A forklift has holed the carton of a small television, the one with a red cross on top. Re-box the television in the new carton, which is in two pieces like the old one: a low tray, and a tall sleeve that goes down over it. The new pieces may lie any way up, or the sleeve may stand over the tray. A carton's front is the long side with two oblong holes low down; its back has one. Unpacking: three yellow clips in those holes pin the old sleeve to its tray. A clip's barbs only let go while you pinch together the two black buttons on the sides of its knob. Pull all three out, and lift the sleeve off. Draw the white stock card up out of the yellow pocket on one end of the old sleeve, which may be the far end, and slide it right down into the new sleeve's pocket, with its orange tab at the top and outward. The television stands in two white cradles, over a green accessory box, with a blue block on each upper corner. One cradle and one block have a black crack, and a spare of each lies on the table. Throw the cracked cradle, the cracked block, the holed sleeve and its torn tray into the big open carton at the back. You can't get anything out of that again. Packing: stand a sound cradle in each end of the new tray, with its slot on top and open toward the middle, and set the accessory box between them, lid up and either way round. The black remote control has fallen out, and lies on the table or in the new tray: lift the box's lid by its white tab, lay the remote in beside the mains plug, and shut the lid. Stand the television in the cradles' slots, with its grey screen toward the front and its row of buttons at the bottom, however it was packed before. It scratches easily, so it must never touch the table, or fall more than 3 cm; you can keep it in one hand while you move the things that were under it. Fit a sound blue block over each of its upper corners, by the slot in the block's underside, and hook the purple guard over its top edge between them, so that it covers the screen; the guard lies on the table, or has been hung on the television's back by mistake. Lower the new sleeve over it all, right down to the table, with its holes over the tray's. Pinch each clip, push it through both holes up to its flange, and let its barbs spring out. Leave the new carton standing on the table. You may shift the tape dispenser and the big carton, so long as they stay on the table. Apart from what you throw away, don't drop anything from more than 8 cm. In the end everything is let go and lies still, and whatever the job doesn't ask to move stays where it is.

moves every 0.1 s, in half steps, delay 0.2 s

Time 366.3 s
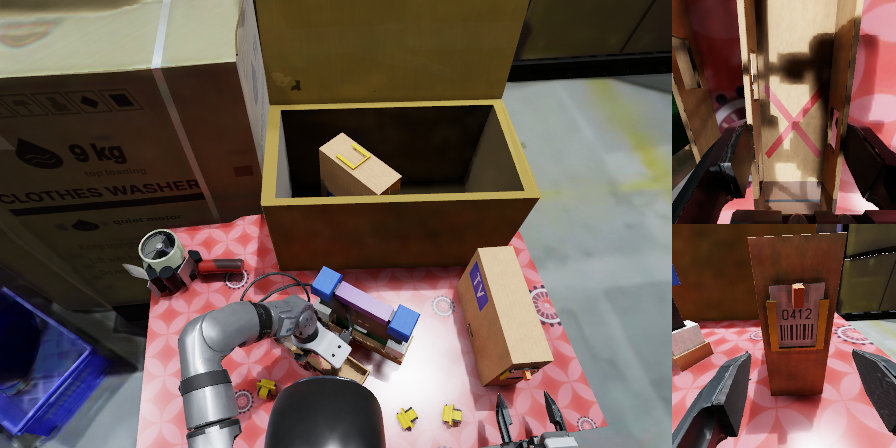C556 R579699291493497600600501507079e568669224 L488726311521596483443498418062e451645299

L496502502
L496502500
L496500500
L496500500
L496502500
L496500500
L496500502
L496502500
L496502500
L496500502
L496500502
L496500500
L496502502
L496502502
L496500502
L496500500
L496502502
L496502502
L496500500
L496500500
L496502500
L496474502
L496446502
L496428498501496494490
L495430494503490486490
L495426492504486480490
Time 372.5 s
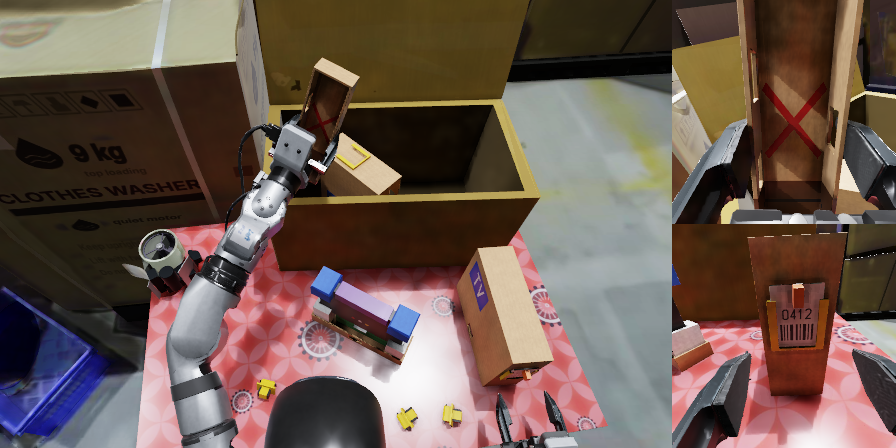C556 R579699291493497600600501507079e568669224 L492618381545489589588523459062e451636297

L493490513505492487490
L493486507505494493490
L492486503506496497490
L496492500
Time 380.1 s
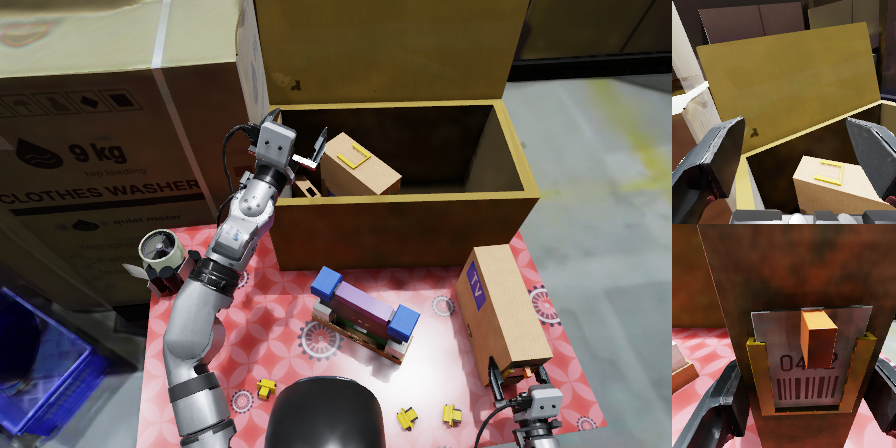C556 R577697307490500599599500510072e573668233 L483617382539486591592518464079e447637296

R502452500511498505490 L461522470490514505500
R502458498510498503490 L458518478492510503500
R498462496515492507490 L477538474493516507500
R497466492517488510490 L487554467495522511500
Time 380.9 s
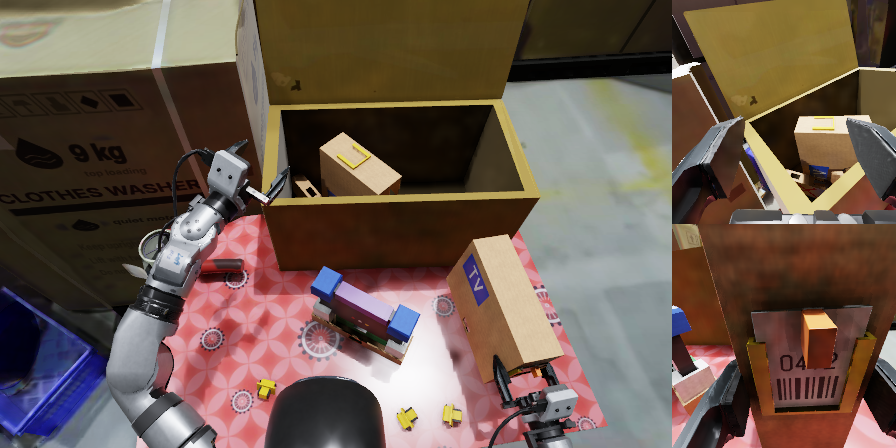C556 R575687305479491597598507521072e574662231 L470629371554499584582522447079e430640286

R495466488515486515490 L508554457501524514500e476530480
R495468490515488515490 L504556459501522512500e476530478
R493464493516488519490e491510487 L508544455503524512500
R489458495514488521490e490508485 L509538451505526514500
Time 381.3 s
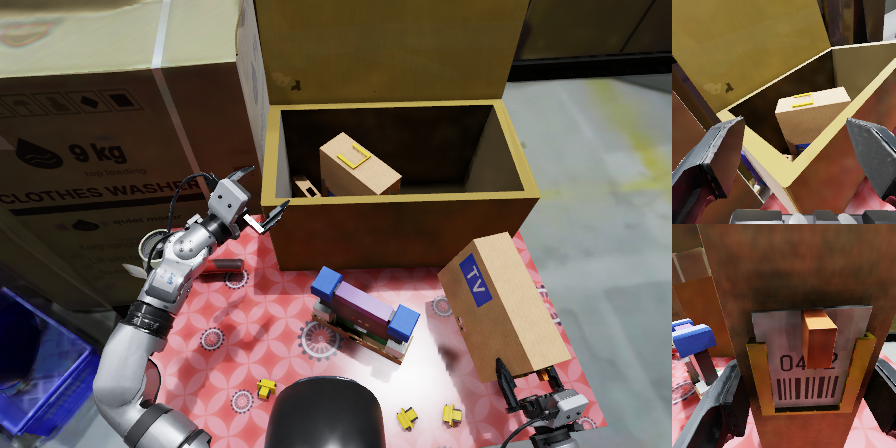C556 R574682303472481594594512531072e574663231 L471641364565506576572527436079e426644282

R490454497514488521490 L505550451503524514500
R486450503510488521490 L507558449501524514500
R485450508508490525490 L507562447501526514500
R481448510507490527490e495496488 L507562447500526516500
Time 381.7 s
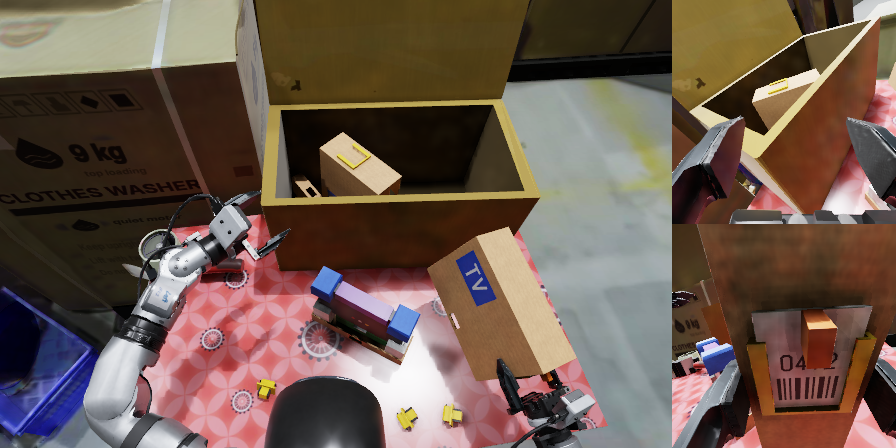C556 R572676302467472590589521540072e573664229 L472649355574511566560533427079e423647278

R475440516508486523490e495502492 L507560445500526516500
R470436523510482519490 L505562443499524514500
R462434526509476513490 L504564441499524514500
R476450518509484509490 L504542459501518510500
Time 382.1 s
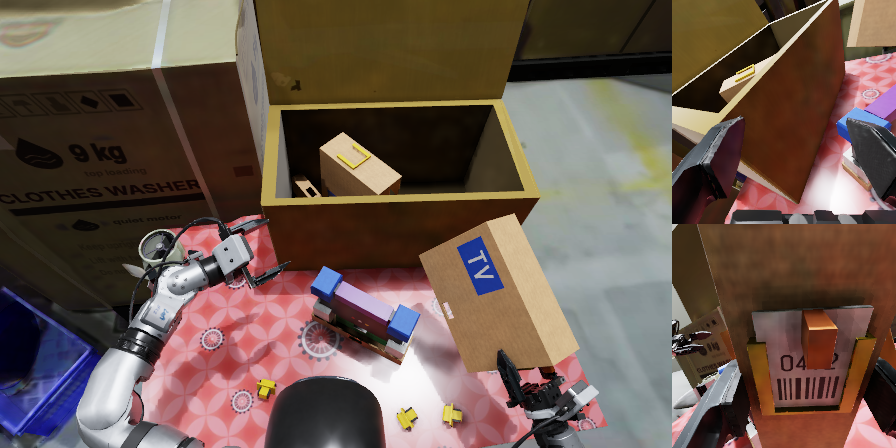C556 R569669304465464587582533547072e573663228 L473661346582520554544537418079e420648275

R481458516509484505490e499514506 L502540458499516510500
R481460516510482503490e499522512 L499548450497518512500
R476458518510476499490 L498562438497522514500
R483472512506482497490 L500542456499516508500e492514485
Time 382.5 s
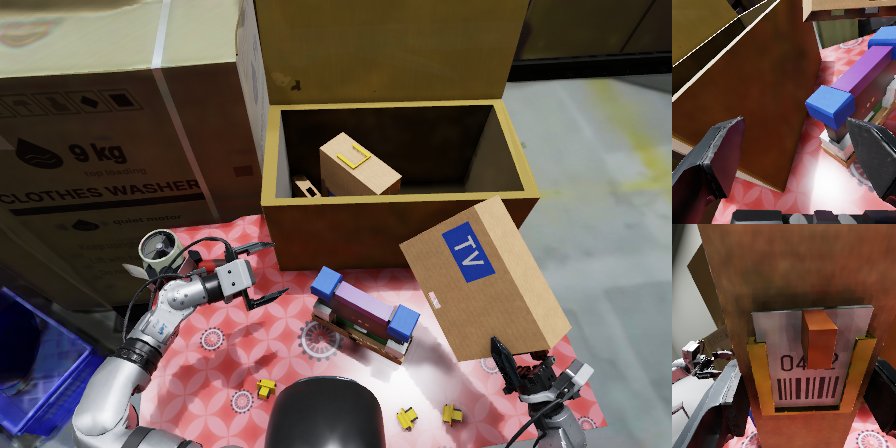C556 R563660309456458579572536559072e574662231 L474671336586528542530539413079e419650272

R485476510510484495490 L500540454499514508500e492512481
R487474507512484495490e500522520 L497538448499516512500
R481472508513478491490e501524526 L498542438501520514500
R486482503509484491490 L498530454501514510500
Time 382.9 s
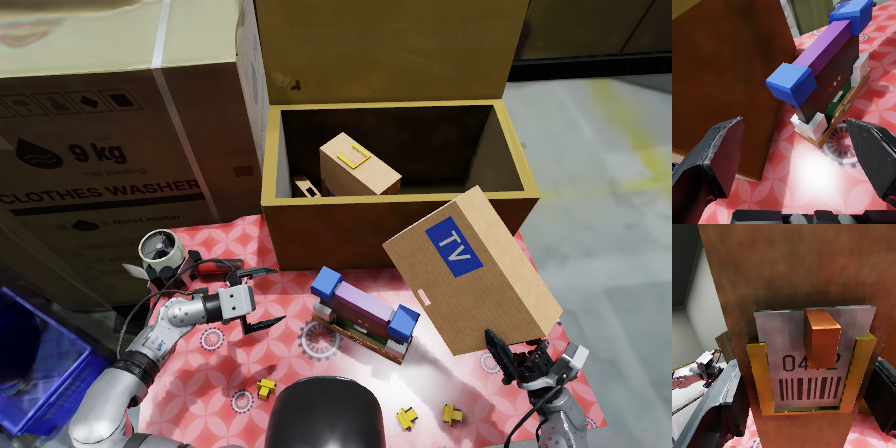C556 R560657311447457573566533567072e575664234 L473680328588534534520538410079e418651270

R480482504511482485490 L499518474498508504500
R468478505514476479490 L499506490
R454474506513472471490 L497504494
R448476507511472469490 L498504496
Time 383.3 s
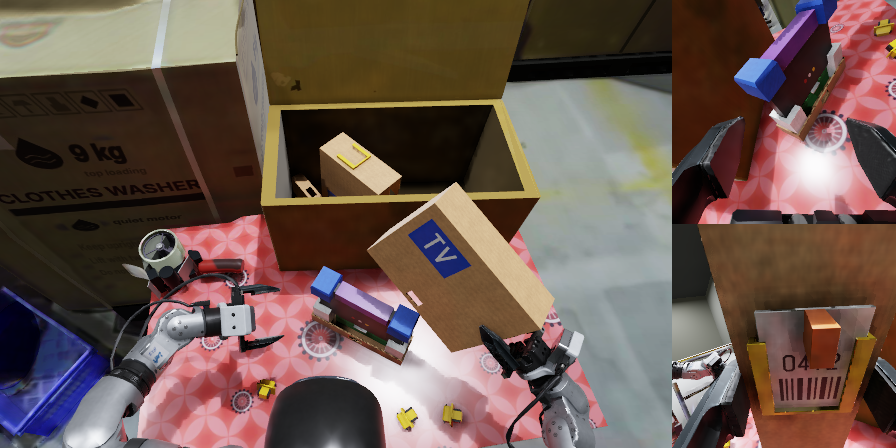C556 R556654312435458563559525577072e575666238 L473684322588538527510540409079e417651267

R439474510507478465490e509480531 L498502496
R431470515506484463490e509474529 L498502496
R451474511505492473490 L498502496
R453476509504496478490 L498504496
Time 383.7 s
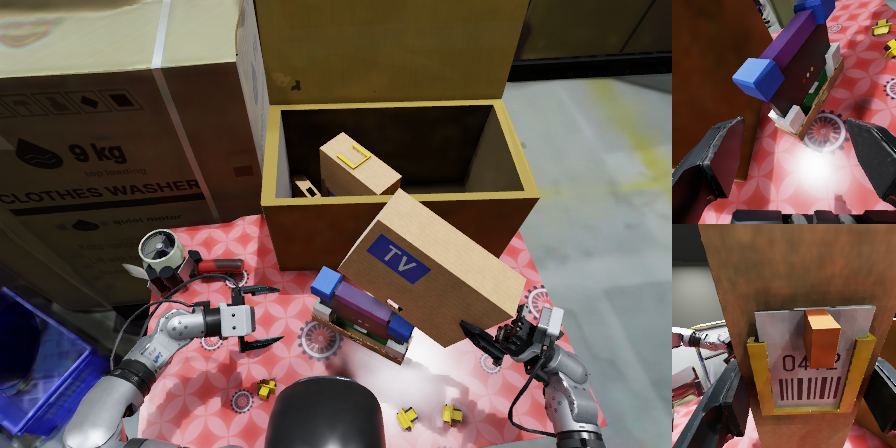C556 R546651314419470550549512587072e578662245 L473684321588539527510540409079e417651267

R455482510502500482490 L498504498
R449482511502498480490 L498502498
R457482510502500484490 L498502496
R469484507503500490490 L498504496
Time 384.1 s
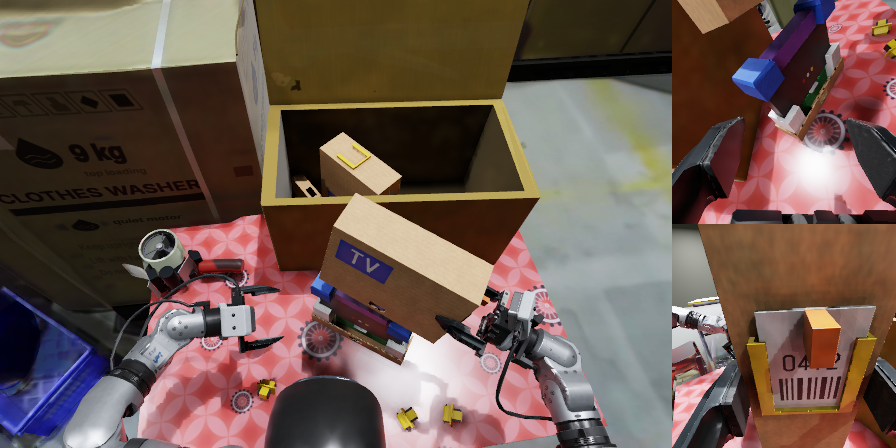C556 R536650316413484547547506588072e579657247 L473684321588539527510540409079e417651267

R477490506503500492490 L498502496
R480492506503500494490 L498502498
R484496506503502494490 L498502498
R486496503504502496490 L498502498
